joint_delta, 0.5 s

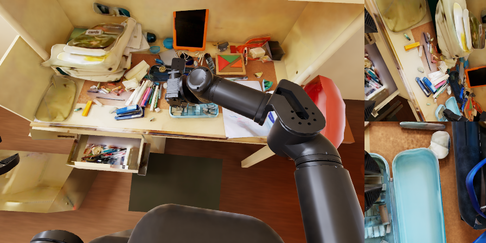R joints 92 -175 -81 -63 -156 26 -68, 531 61 38, 25 0 -97, 0 -100 0, 20. L joints 26 34 73 -122 4 50 -97, 262 539 201, 69 -43 -59, -50 -86 4, 94. Camera 148 19 714, 41 3 -91, 7 -100 0

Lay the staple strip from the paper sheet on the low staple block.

R472544471387464454433501
